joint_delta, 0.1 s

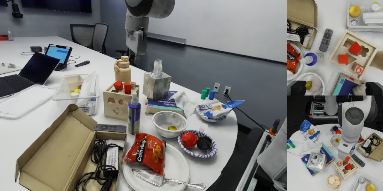R joints 37 13 -26 -116 10 129 -12, 577 127 301, 2 5 -100, 88 -47 -1, 78. Camera 81 568 459, 62 -64 -44, -70 -71 6

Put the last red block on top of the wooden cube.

done
